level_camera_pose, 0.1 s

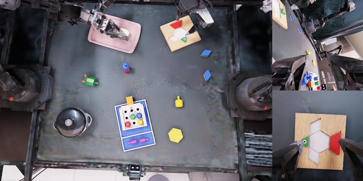R 196 642 375, -44 87 -24, -46 1 89, 68. L -43 584 297, 89 -1 -45, -16 -94 -29, 37. Camera 708, 0 99 15, 100 0 0
R549660344456587476454501589068 L489646324589499455484406471037

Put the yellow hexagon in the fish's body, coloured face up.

R549658335458587474448500585068 L489646324589499455484406471038
